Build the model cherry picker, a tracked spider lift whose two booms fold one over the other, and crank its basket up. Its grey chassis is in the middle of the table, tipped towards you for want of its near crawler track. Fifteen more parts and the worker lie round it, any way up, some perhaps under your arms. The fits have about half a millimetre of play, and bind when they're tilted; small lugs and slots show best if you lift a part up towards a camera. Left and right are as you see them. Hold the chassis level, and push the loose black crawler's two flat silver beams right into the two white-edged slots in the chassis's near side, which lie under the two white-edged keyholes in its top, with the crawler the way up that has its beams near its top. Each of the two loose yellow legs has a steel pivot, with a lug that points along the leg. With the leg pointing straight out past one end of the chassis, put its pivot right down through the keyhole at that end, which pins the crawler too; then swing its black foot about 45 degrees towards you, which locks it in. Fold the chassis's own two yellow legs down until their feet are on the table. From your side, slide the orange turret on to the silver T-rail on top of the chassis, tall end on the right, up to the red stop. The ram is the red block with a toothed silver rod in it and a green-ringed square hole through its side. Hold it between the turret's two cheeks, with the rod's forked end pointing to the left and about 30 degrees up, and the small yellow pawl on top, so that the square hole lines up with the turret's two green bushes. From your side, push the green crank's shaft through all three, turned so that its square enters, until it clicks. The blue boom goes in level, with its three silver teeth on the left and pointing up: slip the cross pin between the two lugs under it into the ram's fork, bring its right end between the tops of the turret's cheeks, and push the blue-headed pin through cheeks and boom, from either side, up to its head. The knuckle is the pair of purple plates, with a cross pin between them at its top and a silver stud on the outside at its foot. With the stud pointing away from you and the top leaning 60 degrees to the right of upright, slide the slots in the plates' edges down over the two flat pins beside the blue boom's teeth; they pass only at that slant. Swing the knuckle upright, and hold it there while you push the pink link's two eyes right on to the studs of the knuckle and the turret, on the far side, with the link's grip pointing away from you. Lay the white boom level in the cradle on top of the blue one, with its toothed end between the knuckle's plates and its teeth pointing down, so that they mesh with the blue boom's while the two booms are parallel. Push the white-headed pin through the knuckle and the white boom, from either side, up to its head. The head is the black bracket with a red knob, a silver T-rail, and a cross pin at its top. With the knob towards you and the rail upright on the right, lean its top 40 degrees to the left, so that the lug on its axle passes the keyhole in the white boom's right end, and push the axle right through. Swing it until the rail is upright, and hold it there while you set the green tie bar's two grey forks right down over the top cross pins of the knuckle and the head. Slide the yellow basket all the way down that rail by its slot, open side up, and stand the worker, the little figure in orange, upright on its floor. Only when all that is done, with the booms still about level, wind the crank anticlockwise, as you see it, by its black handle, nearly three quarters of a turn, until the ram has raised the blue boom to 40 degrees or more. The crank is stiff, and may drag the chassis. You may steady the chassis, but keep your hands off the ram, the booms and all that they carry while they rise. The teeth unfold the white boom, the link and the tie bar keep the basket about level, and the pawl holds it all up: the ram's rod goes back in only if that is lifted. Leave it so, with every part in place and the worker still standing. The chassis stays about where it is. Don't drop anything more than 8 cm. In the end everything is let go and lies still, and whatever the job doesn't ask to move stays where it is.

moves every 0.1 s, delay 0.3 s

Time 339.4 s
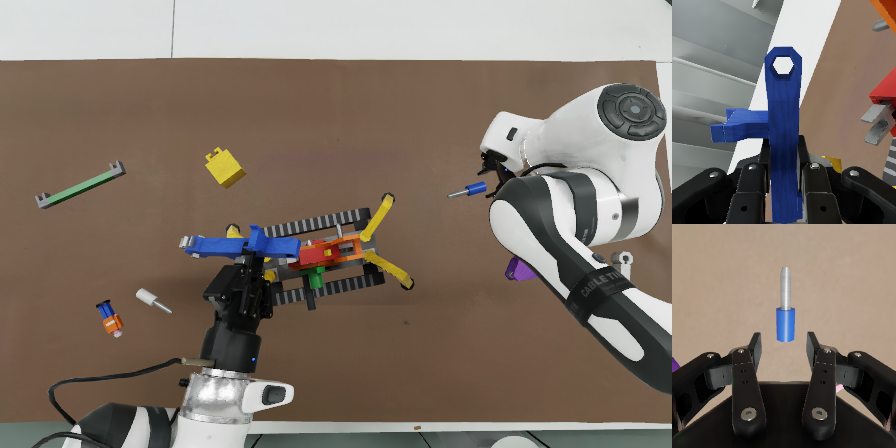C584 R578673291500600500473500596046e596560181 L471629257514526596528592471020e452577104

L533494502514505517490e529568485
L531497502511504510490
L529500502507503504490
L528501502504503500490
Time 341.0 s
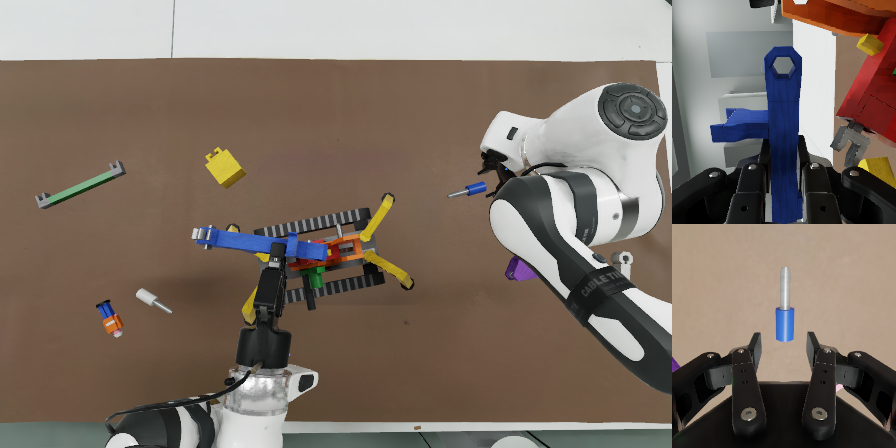C584 R578673291500600500473500596046e596560181 L481632258514511598497599489020e466604098

L500501500
L498501500
L498501500
L498500500
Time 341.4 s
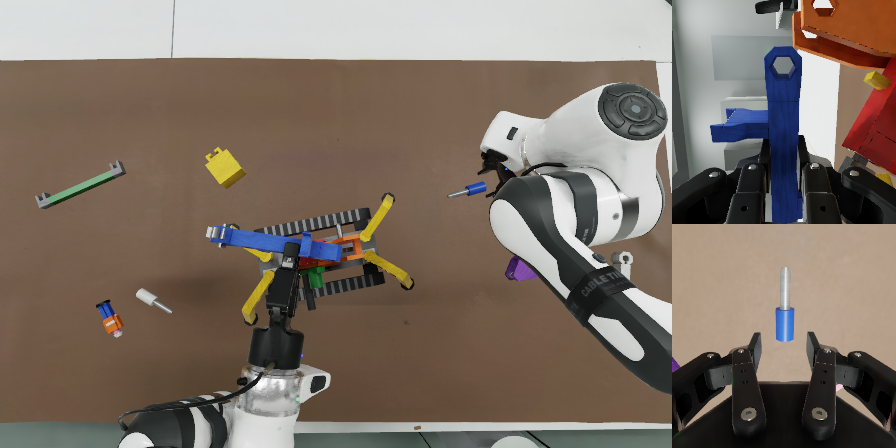C584 R578673291500600500473500596046e596560181 L484631258515510598499600490020e466606097

L498500500
hold
hold
R500510500
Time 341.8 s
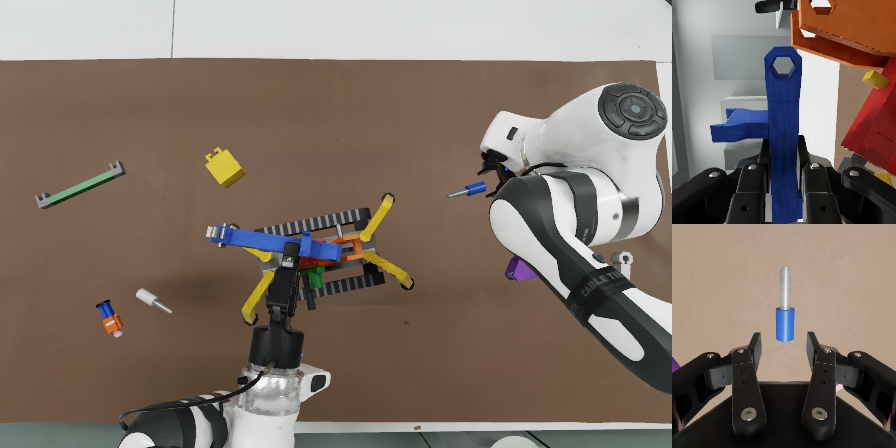C584 R578673291500600500473500596046e596560182 L484631258515510598499599490020e466607097

R500518500500499500500
R500523500
R500526501500498500500
R499524502
R499521502
R499518502502497500500
R499516502502497500500
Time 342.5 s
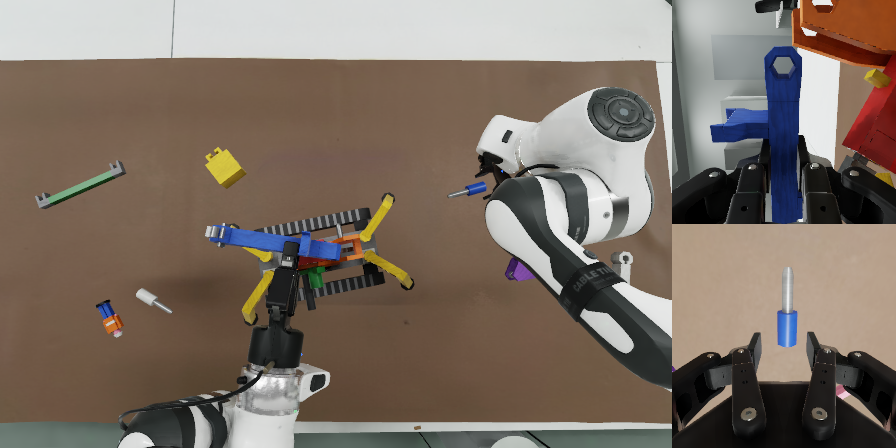C584 R578678290500600499473501596046e596561183 L484631258515510598499599490020e466607097

R500515501502497501500
R500515500502497501500
R500513500
R500510500
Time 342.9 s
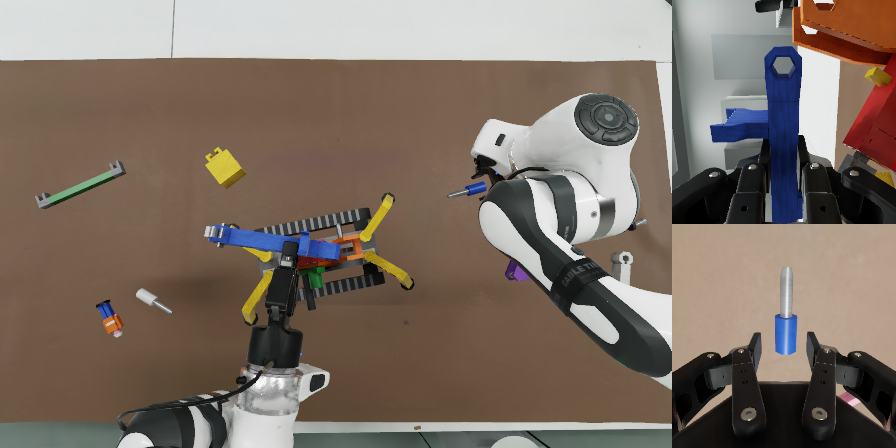C584 R578682291500600499472501596046e595563185 L484631258514510598499599490020e466607097

R500508500
R500506500
R500506500
R500506500
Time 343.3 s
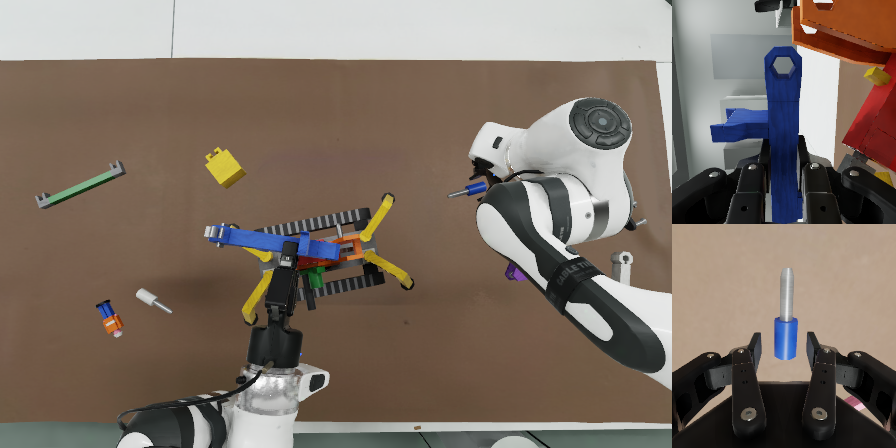C584 R578683291500600499471501596046e595563186 L484631258514510598500599489020e466606097

R501504500
R501502500
hold
hold
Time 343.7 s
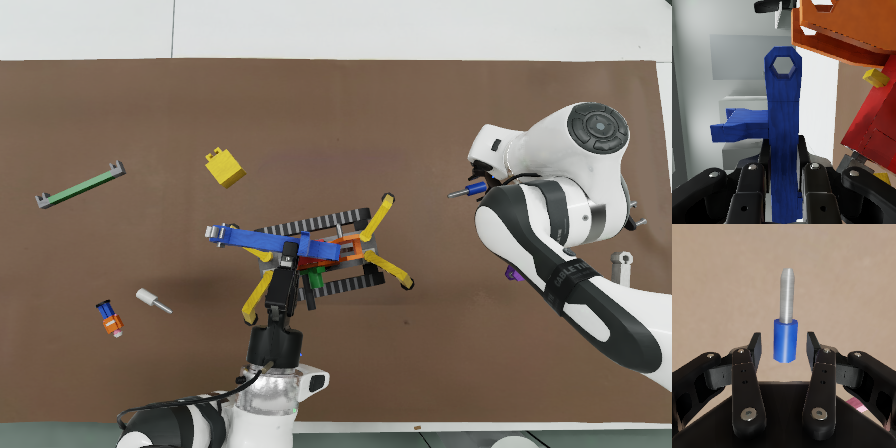C584 R578685291500600500470500595046e595563186 L484631258515511598500599489020e466606098

R500499500499501500460
R500499500499500500460
R499499500499500500460
R499499500499500500470
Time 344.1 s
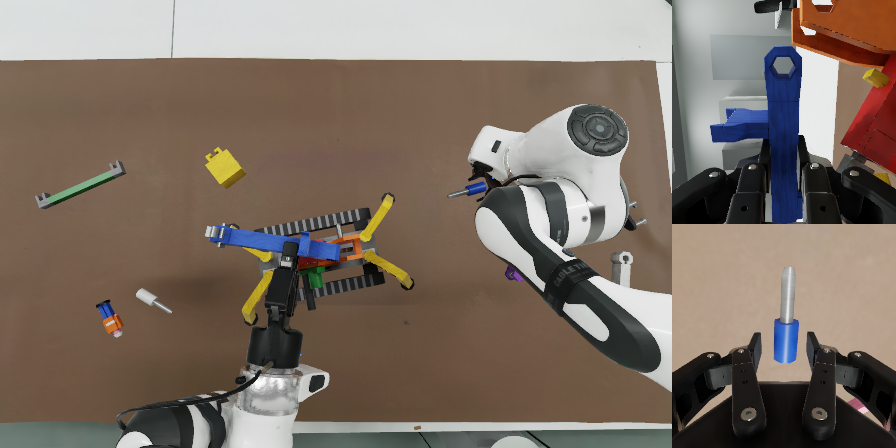C584 R578685291500600500470499595046e595563186 L484631258515511598500599489020e466606098

R499499500499500500478
R500499500499500500478
R500499500499500500478
hold
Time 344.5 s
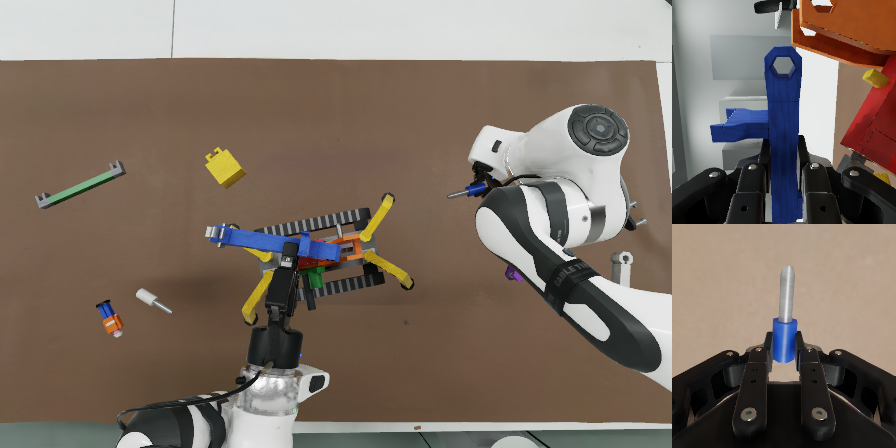C584 R578685291500600500470499595023e596563186 L484631258515511598500599489020e466606097

hold
hold
hold
R499498502
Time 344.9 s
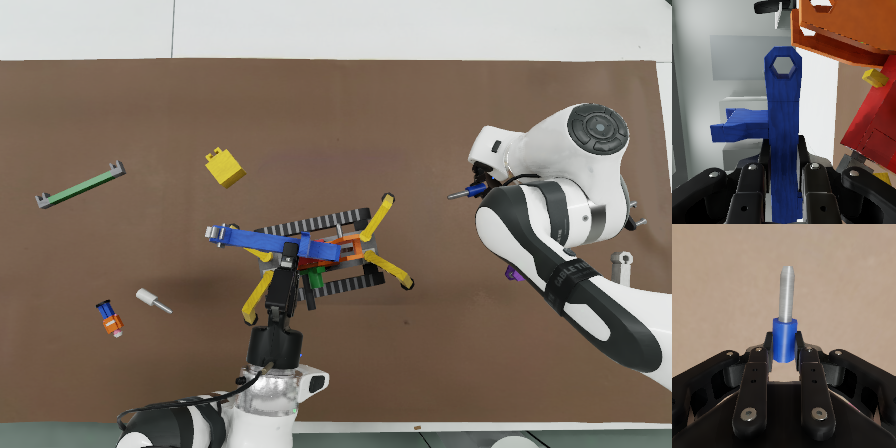C584 R578685290500600500470500595023e596563186 L484631258515511598499599489020e466606097

R500495501
R500488501
R500482500
R500471499
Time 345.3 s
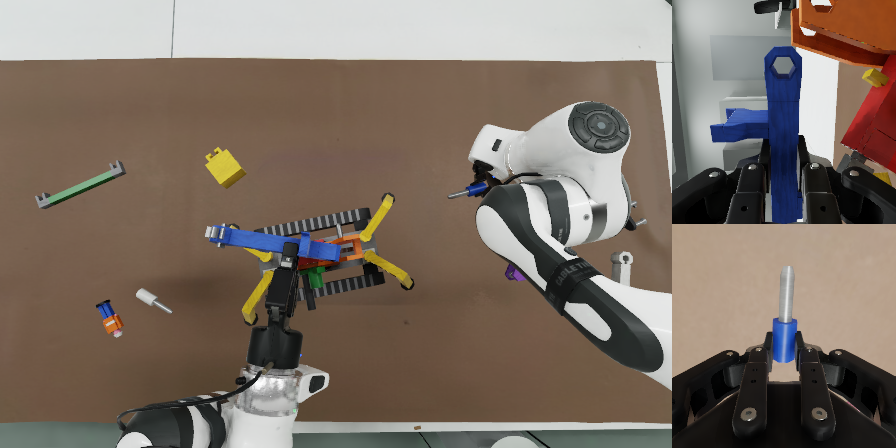C584 R578684291500600500470500595023e596563186 L484631258515511598499599489020e466606097

R500463497
R500468496
R500476494
R500486493
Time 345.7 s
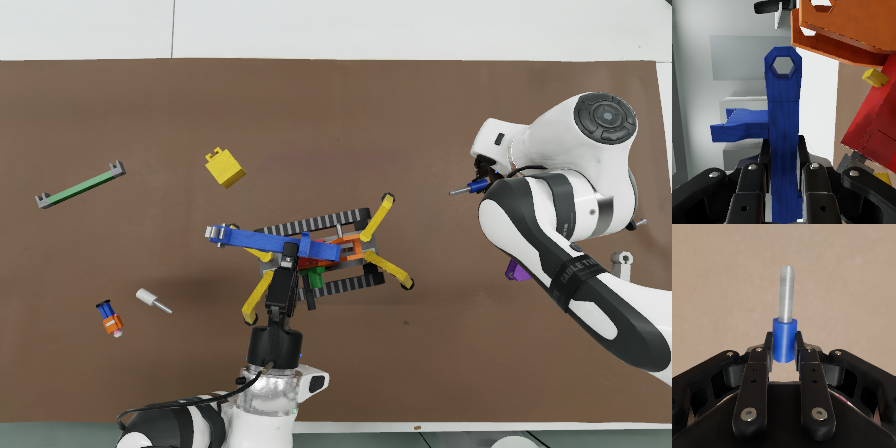C584 R578680292500600499470501595022e596563185 L484631258515511598499599489020e466606097

R500493493
R500496493
R500496493
R500496493
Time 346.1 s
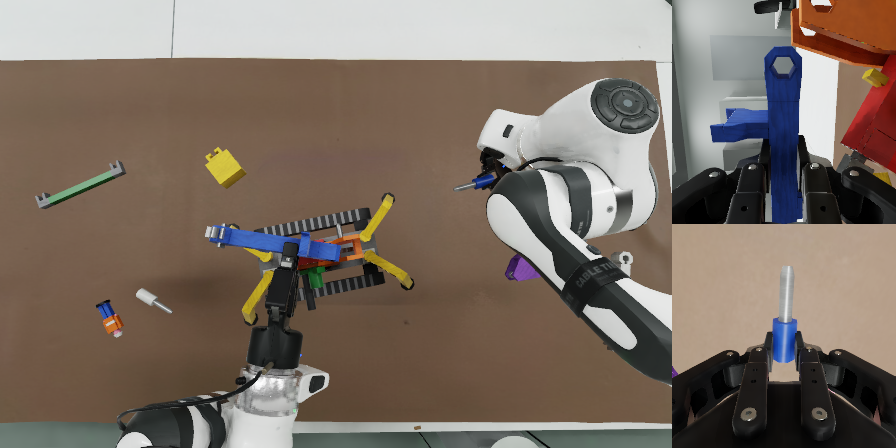C584 R578675292500600499470501595022e596561183 L484631258515511598499599489020e466606097

R500496493
R500497493
R500498494
R500499497
hold
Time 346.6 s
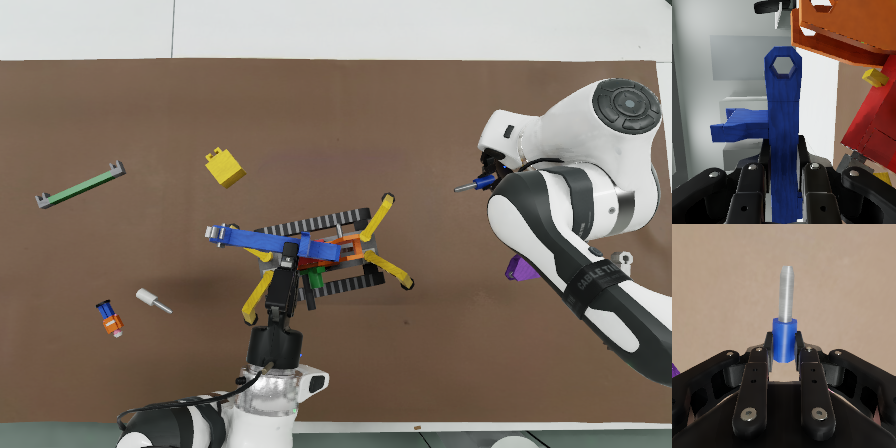C584 R578674291500600500469501595022e596561183 L484631258515511598499599489020e466606097

hold
R499502502
R498502502
R498501502
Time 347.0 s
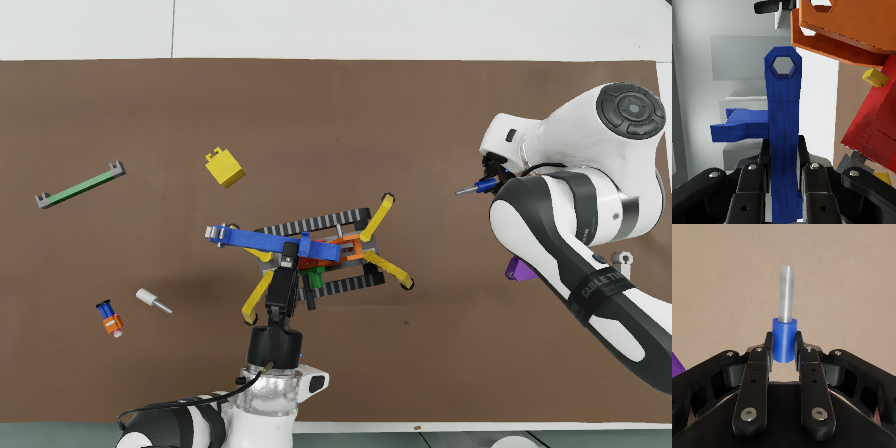C584 R578673290500600499469501595022e596560181 L484631258515511598499599489020e466606097

R499501503
R499501503
R499501503
R500501502
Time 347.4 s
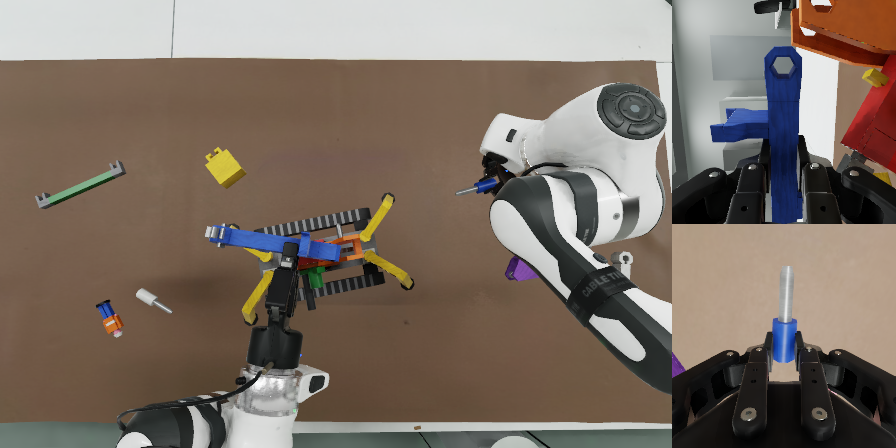C584 R578673290500600499470501595022e596560181 L484631258515511598499599489020e466606097

R500501502
R500502501
R500502501
R500502501
R500502501
R500502501
R500502501
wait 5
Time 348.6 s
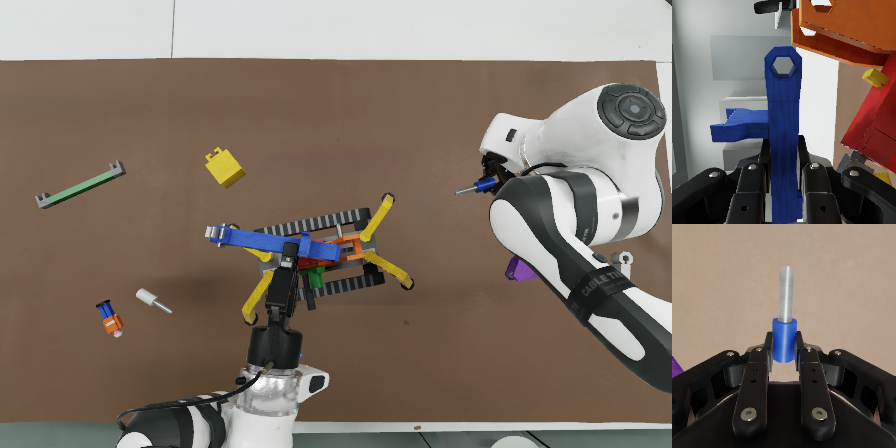C584 R578674290500600500470500595022e596560182 L484631258515511598499599489020e466606097

hold
L500501500
L500502501500499501490
L500503501
L500504501500498501490
L501504501
L502503500
L503502500
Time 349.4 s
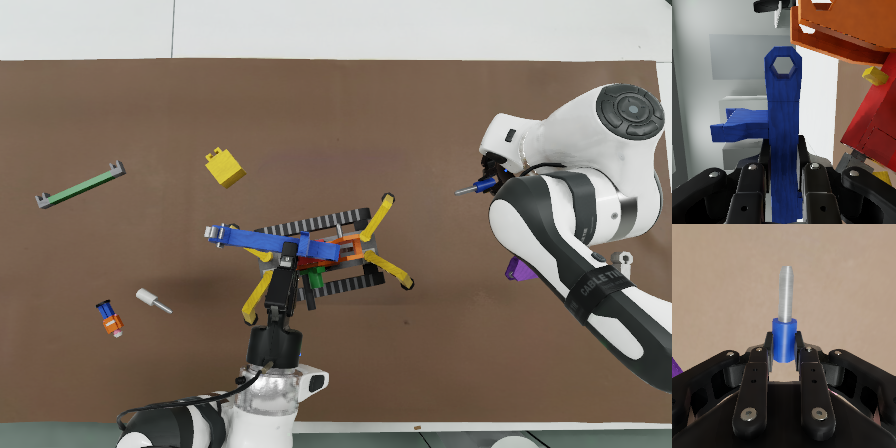C584 R578674290500600500470500595022e596560182 L483632258514511598499599489020e466606097

L503502500
L503502500
L503502500
L503501501
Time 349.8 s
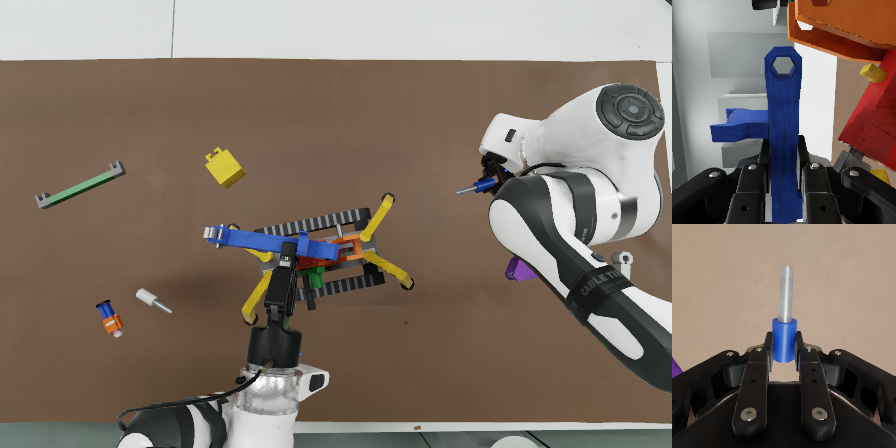C584 R578674290500600500470500595022e596560182 L483632258513512598499599488020e466606097

L502500501
L501499501
hold
hold
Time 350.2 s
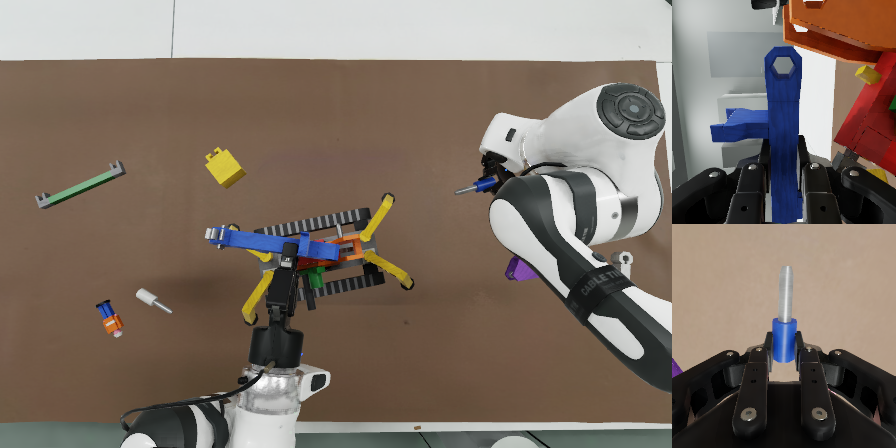C584 R578674291500600500470500595022e596560182 L484633258513511598499599489020e466607097

hold
hold
hold
L502501502
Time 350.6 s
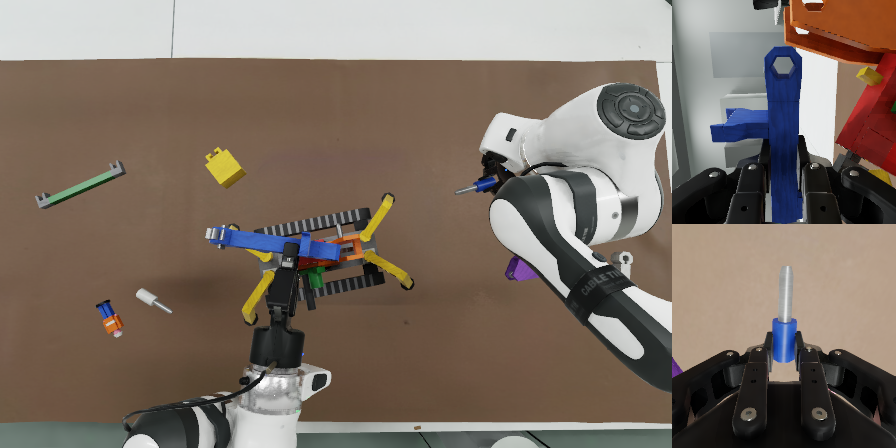C584 R578674291500600500470500595022e596560182 L484632258513510599498599490020e466608096

L504502502
L506502503
L507503503
L505503503
L503502503
L501501503
L500500503
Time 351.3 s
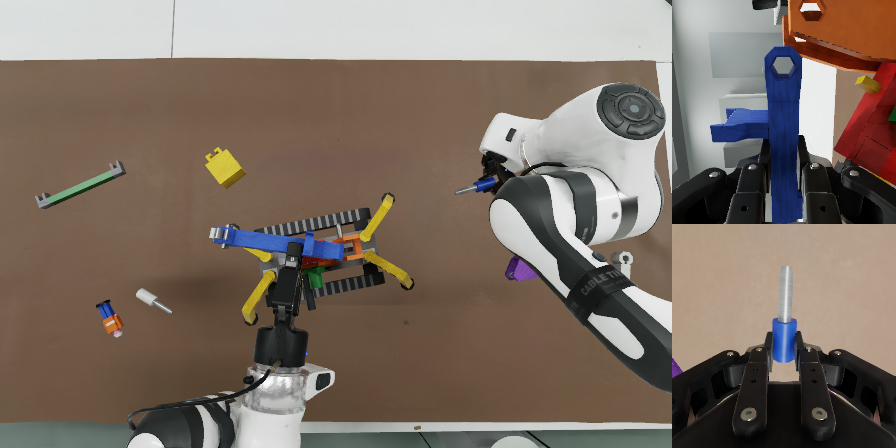C584 R578674291500600500470500595022e596560182 L486633258513511599498599489020e466608096

L499500503
L500500503
hold
hold
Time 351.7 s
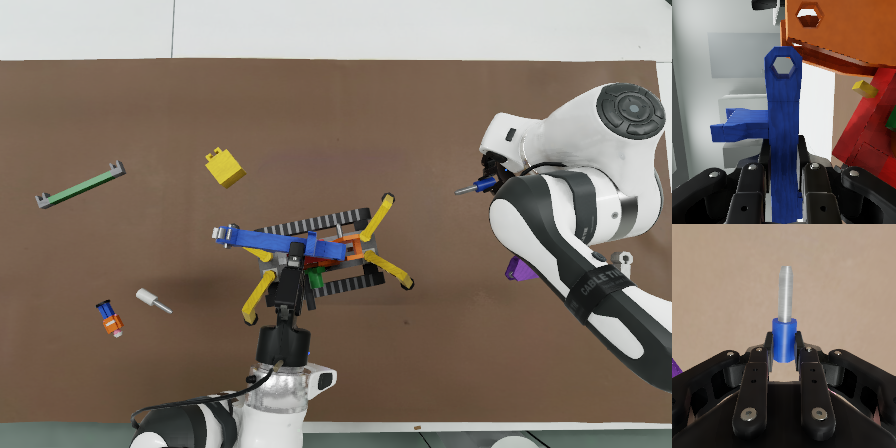C584 R578674291500600500470500595022e596560182 L486633258513511599498599489020e466608097

hold
hold
L500500500
L500500502
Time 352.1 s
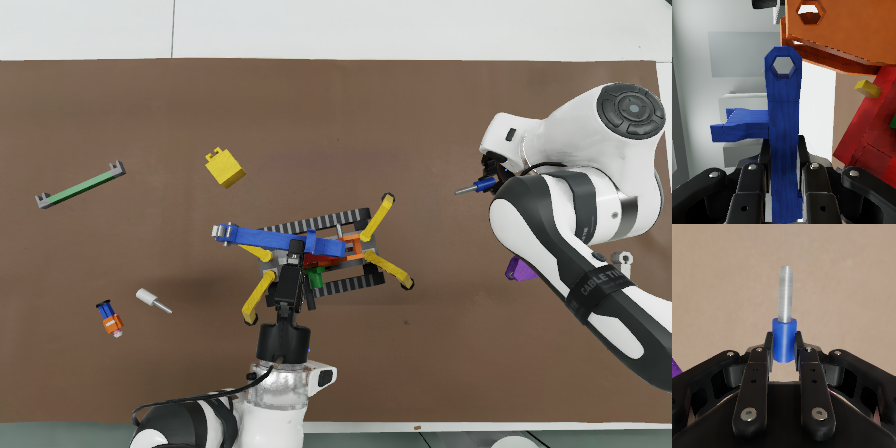C584 R578674291500600500470500595022e596560182 L486633259513511599498599489020e467609097

L500500504
L500500506
L500500506
L501500505500499500490
L501500501501496500490
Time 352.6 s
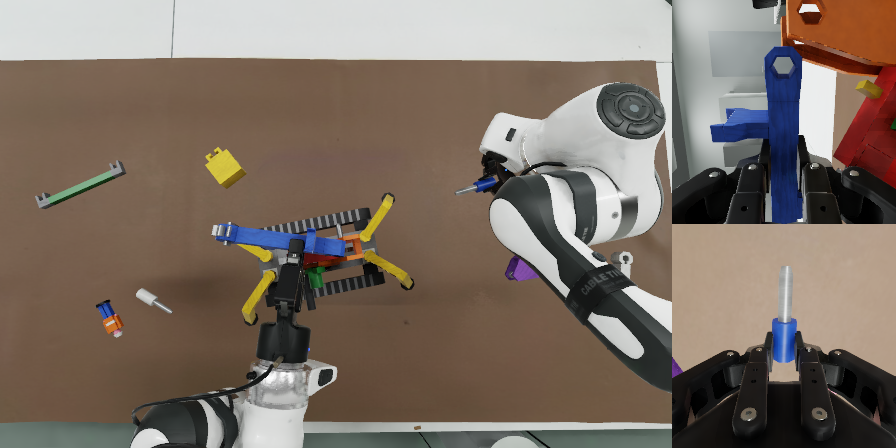C584 R578674291500600500470500595022e596560182 L486633260512511599499599489020e467609098

L502500498502493501490
L502500496503490501490
L503500492504489502490
L504499490505489502490
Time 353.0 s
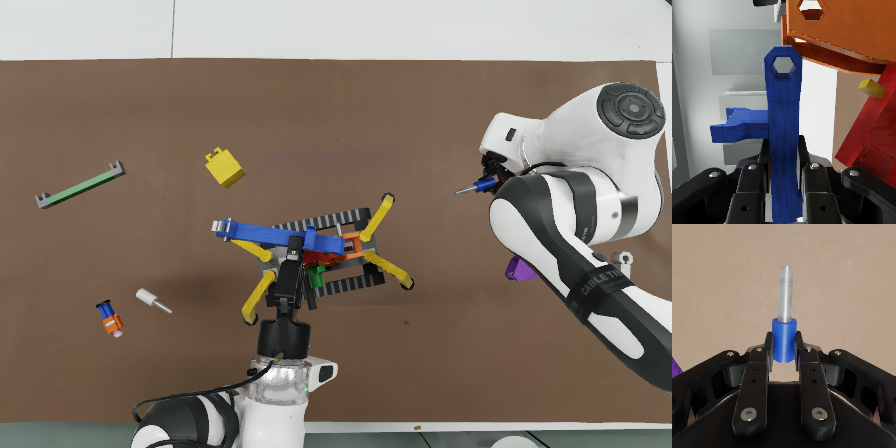C584 R578674291500600500470500595022e596560182 L485633261510511599500599489020e467611097

L504499489505489502490
L503498490506489502490
L503497490505489502490
L504498489505490502490
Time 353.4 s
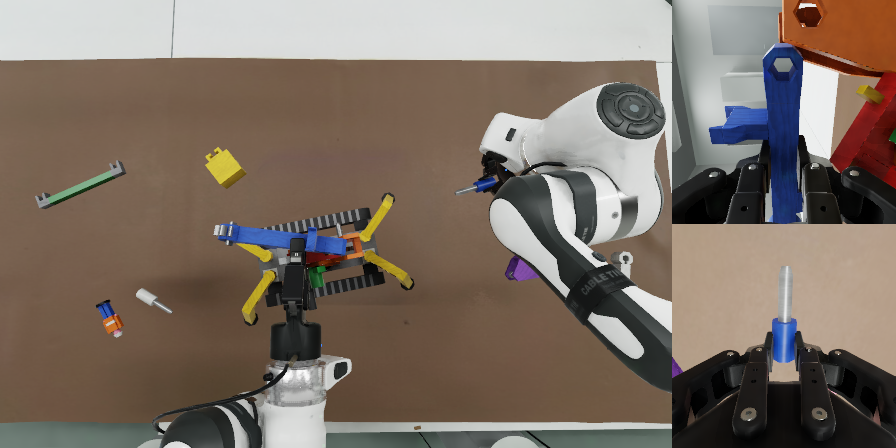C584 R578674291500600500470500595022e596560182 L486634259499508600500600492020e466621092

L505498489505490502490
L507498489504491502490
L507498488504492503490e492516491
L507498490502495503490e494506493
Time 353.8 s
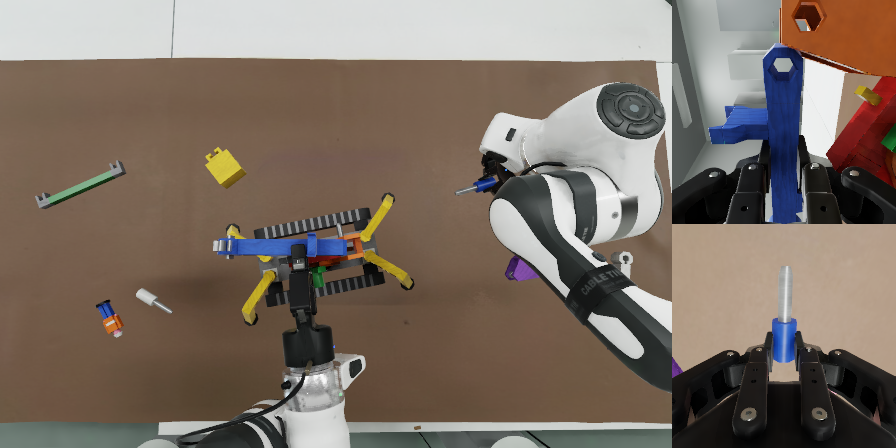C584 R578674291500600500470500595022e596560182 L486634257487504599501600497020e463632088

L507498492501498503490
L507498493
L506498494
L506498494
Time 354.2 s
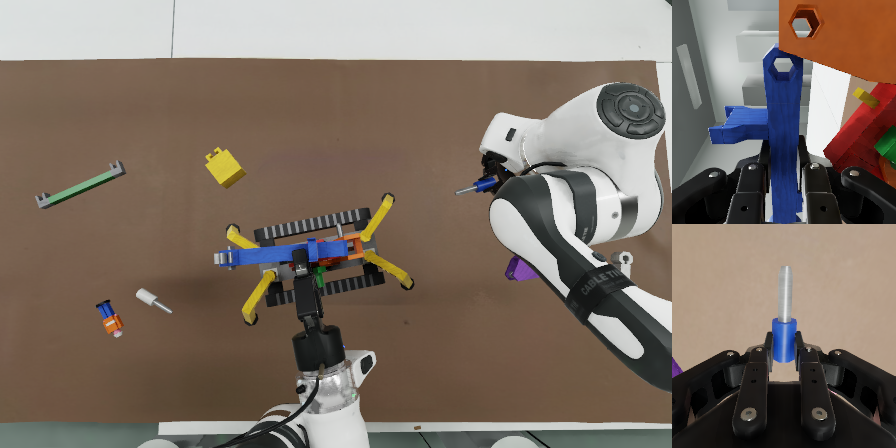C584 R578674291500600500470500595022e596560182 L486634256480499598501600501020e462638086

L506498494
L506498494
L506499494
L505500496
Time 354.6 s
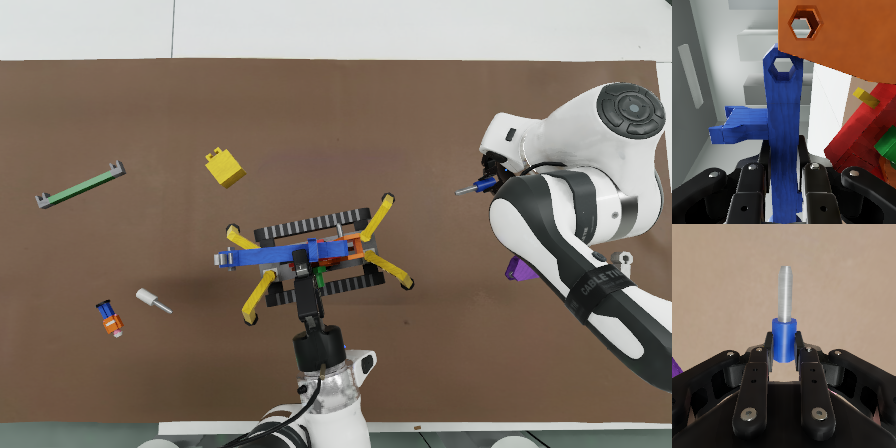C584 R578674291500600500470500595022e596560182 L486634255480499598499600501020e461638086

L502500498
L498501500
L495502501
L495502501
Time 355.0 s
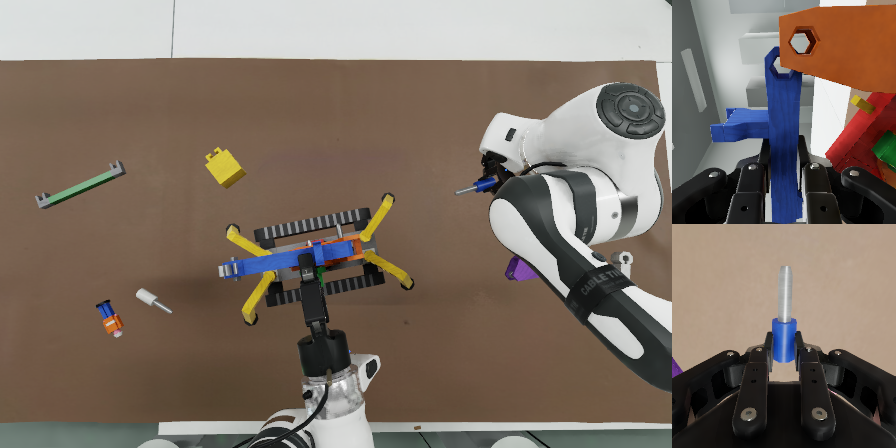C584 R578674291500600500470500595022e596560182 L489633254481498598497600501020e461638085

L495502501
L495502501
L495501501
L495501501
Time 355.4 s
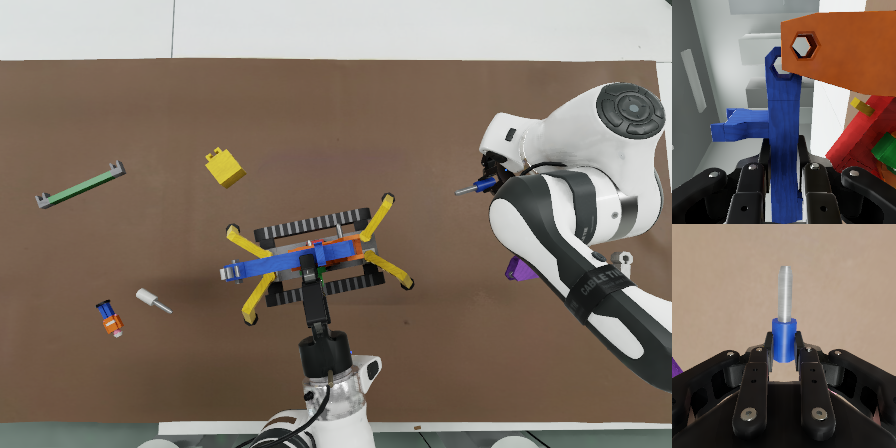C584 R578674291500600500470500595022e596560182 L489633254481499598498600501020e461638085

L496500501
L496500501
L498500501
hold
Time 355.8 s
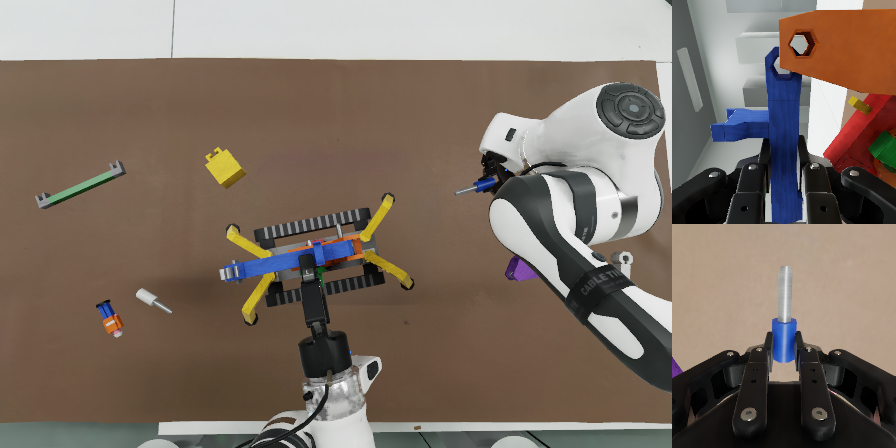C584 R578674291500600500470500595022e596560182 L488634254481500598499600500020e461637085

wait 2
L501501500
L502502500
L504503499500502500490
L505504499e500495499
L506504499e500493499
L507505499
L508504500
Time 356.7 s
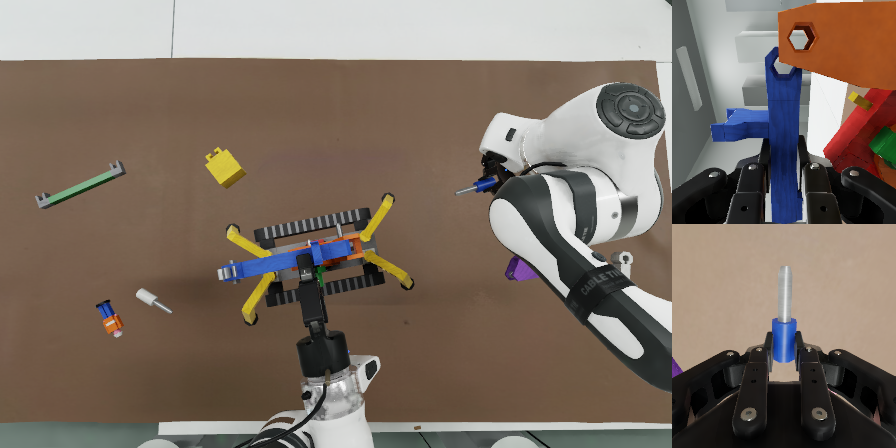C584 R578674291500600500470500595022e596560182 L488634254480500598498600500020e461636085

L508503500
L508503502
L508503505e505488505
L508503507e506486507
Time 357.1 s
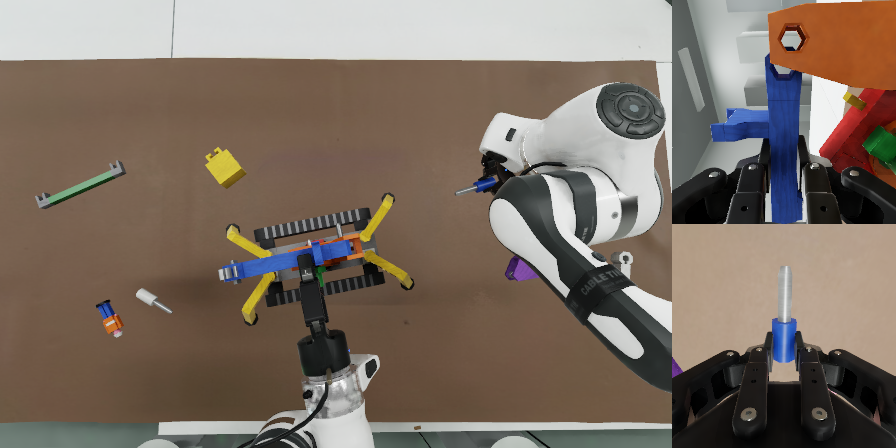C584 R578674291500600500470500595022e596560182 L488635254480499598497600500020e461636085

L507503509499502498490
L507503511499502497490
L506503513499502497490
L507503512499502498490e509489511
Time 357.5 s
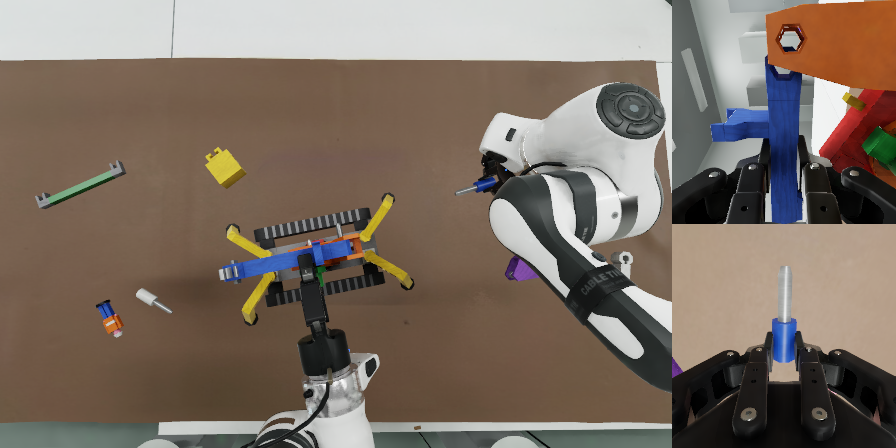C584 R578674291500600500470500595022e596560182 L488635254480498598496600501020e461635085

L507503511e509488511
L509503509
L510504507498501497490
L511504504499501497490
